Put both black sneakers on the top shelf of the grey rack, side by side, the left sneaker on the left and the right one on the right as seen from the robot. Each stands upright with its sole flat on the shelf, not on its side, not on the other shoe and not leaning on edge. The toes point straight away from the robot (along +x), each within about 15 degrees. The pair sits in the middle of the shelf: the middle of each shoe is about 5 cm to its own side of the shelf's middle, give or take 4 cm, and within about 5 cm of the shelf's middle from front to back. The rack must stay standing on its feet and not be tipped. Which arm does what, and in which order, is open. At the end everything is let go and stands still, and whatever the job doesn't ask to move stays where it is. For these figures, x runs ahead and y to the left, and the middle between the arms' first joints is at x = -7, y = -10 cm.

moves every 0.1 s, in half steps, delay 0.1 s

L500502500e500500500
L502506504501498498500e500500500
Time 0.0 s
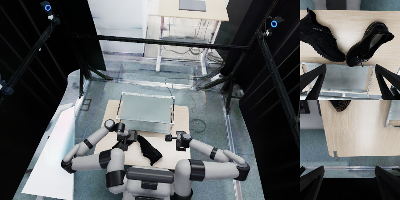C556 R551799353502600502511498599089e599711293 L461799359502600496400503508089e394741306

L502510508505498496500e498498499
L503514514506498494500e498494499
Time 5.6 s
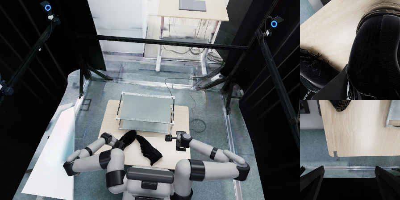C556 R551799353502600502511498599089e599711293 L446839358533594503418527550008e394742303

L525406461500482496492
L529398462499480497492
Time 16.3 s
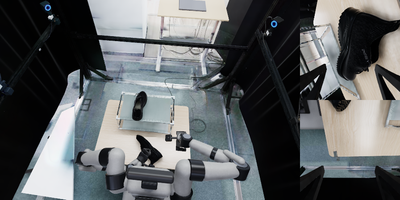C556 R551799353502600502511498599089e599711293 L495829342543568559457573446089e407750313

L503502495
hold
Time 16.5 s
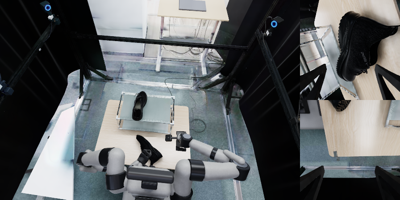C556 R551799353502600502511498599089e599711293 L496829342544568559458573446089e408751313

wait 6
L502510504
L505522508500502500500
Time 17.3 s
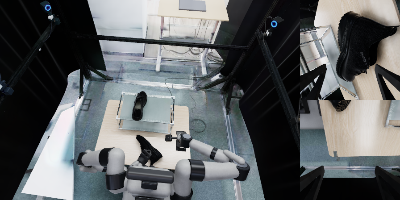C556 R551799353502600502511498599089e599711293 L496830342543568559458573446089e408752313

L506530509
L508526510
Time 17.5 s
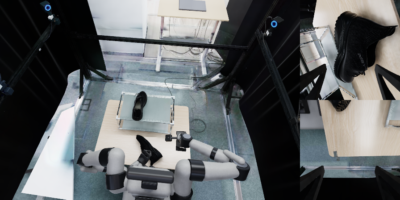C556 R551799353502600502511498599089e599711293 L496833343543568559457573447089e409753313

L509528508498502499500
L510528506
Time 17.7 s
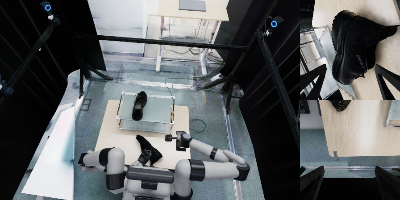C556 R551799353502600502511498599089e599711293 L497836343544568558456573447089e410755313

L507526511
L511524512e506522490
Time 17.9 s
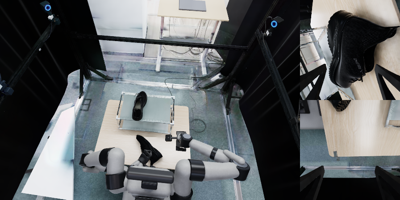C556 R551799353502600502511498599089e599711293 L497839344544568558456573448089e411757312

L513524513e507524488
L514526511
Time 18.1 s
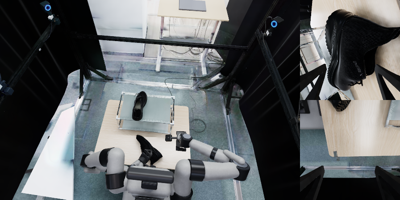C556 R551799353502600502511498599089e599711293 L498840346544567559457574448089e411759312

L508518505
L512508515
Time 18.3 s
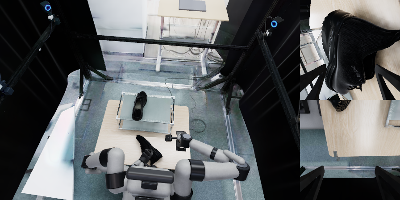C556 R551799353502600502511498599089e599711293 L499843347544568559457574448089e412761311

L516504520
L519504526
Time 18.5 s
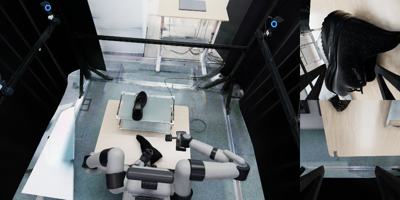C556 R551799353502600502511498599089e599711293 L500843348544568559457574448089e413761312

L519500526499498502500
L515498528501494503500
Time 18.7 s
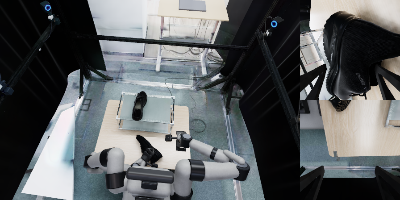C556 R551799353502600502511498599089e599711293 L502843349544568558457573447089e415763312

L516494531502490504500
L509496527501492503500
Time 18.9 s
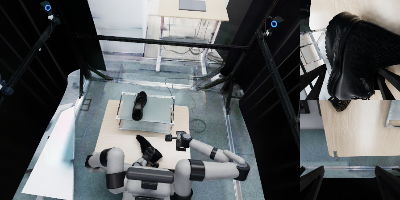C556 R551799353502600502511498599089e599711293 L504843352542568561458573447089e416764313

L509494523501490503477
L508488529502486504477
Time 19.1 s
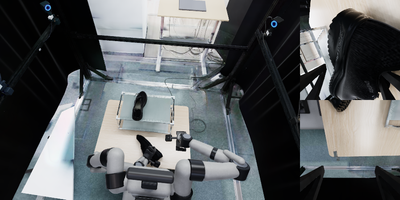C556 R551799353502600502511498599089e599711293 L504843354539568562458573446080e418765314

L509490523502488504486
L512488522502488504485
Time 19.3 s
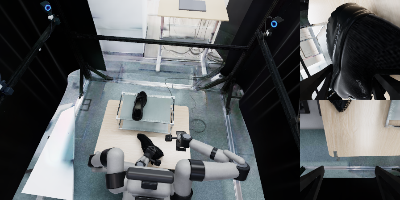C556 R551799353502600502511498599089e599711293 L506841356536567564460574445064e420766314

L509488523501484506485
L516486524502484504476
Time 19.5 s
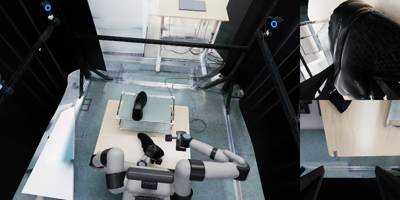C556 R551799353502600502511498599089e599711293 L506840358531568567462573444048e422768315

L518488523502486504486
L518492523501488503477
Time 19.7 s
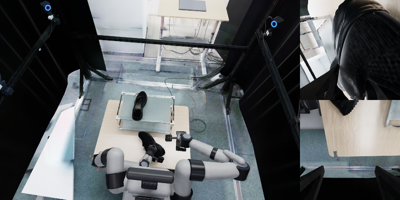C556 R551799353502600502511498599089e599711293 L508838361527566570464574444036e425769316

L515494521498490503484
L508500514498494503488
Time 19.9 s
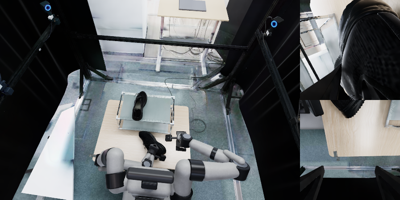C556 R551799353502600502511498599089e599711293 L511836363525565572466575444027e428770317

L499504509495496504473
L496506507495498504476
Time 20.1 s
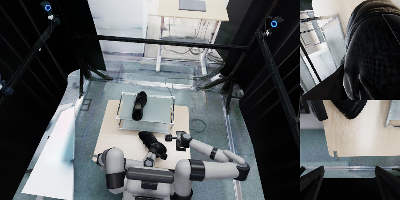C556 R551799353502600502511498599089e599711293 L512835365525564572466576444020e430771318

L491508504495498504480
L490504501496498502484
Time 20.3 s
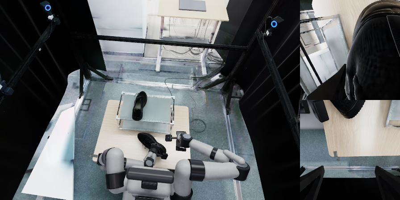C556 R551799353502600502511498599089e599711293 L512836365524565572466575443017e430771318

L487486499493504507484
L485468498490510512484
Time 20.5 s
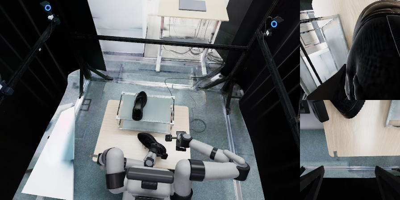C556 R551799353502600502511498599089e599711293 L512836364524567570464573442017e429769319

L479434499488518516490
L486400508491524518490e463392559
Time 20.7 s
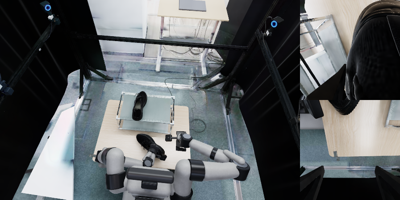C556 R551799353502600502511498599089e599711293 L509833361523573564456567440017e426762324

L482384505491528518490
L478388498490528520490
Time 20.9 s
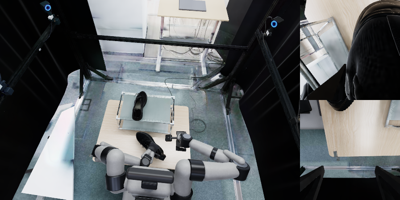C556 R551799353502600502511498599089e599711293 L508822361525577559447561442017e423751328

L467394484489528521490
L465396480489528521490
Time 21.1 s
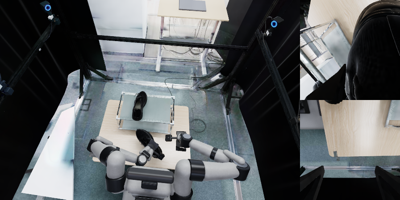C556 R551799353502600502511498599089e599711293 L505813358524582552437554445017e419738331

L463394476489528521490
L461394475489528521490
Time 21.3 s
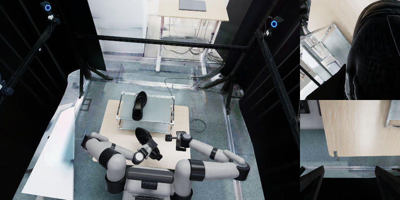C556 R551799353502600502511498599089e599711293 L502803355524586545428547449017e414725329

L460396473488528523490
L459396472488526523490e464362423
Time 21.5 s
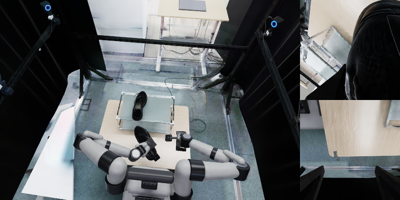C556 R551799353502600502511498599089e599711293 L499794350522590537419538455017e410712324

L460392477490526520490e485348408
L463388479492528521490
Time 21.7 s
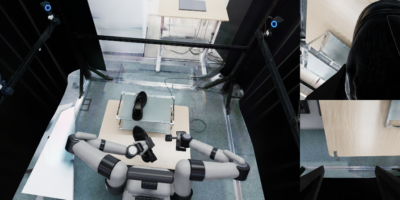C556 R551799353502600502511498599089e599711293 L495786346518594528413528460017e408699316

L480422494500516512490
L495462504505504503490
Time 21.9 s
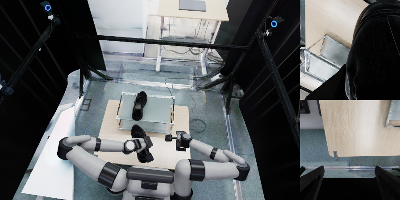C556 R551799353502600502511498599089e599711293 L492777346515595527409524467017e408690309

L500494500
L501494498
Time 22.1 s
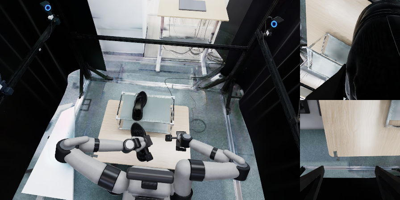C556 R551799353502600502511498599089e599711293 L492777346515595527409524467017e408688307

L501494498
L503494499
L503496499
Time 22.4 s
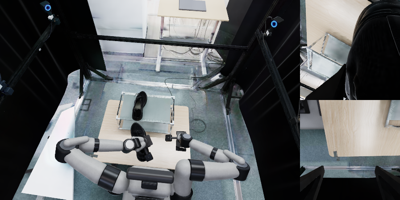C556 R551799353502600502511498599089e599711293 L492776346515595527409524467017e408688307

L502496497
hold
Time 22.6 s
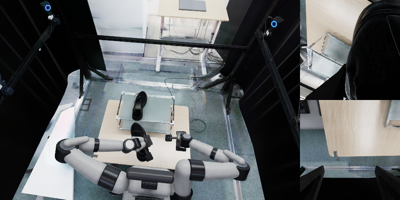C556 R551799353502600502511498599089e599711293 L492776346515595528409524467017e408688307

hold
hold
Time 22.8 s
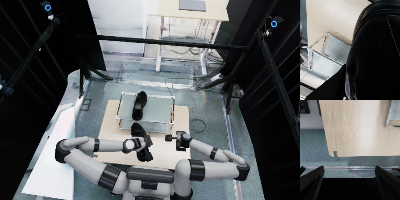C556 R551799353502600502511498599089e599711293 L492776346515595528409524467017e408688307

hold
L501502506502502501490e503500507
L505504522502508504490e505504518
L509506549507514507490e511510535
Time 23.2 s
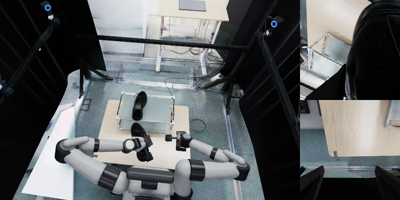C556 R551799353502600502511498599089e599711293 L493776346516595527408524469017e408688308

L516506579512518510490e517518551
L522508592513522513490e525526565
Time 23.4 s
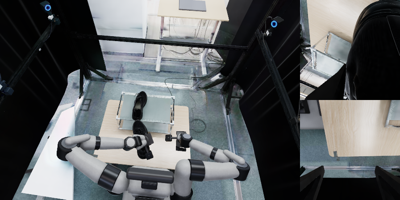C556 R551799353502600502511498599089e599711293 L494776354515594531406523475017e410689312

L537506606513528513490e531534574
L547502620516528512490e539544581
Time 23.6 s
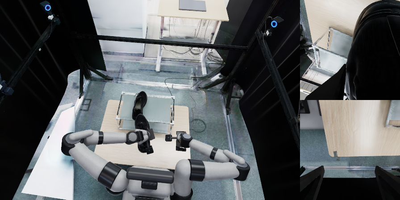C556 R551799353502600502511498599089e599711293 L498776364514593534403520486017e412692319

L557496631516526512490e546554584
L563492632514522511490e554562584
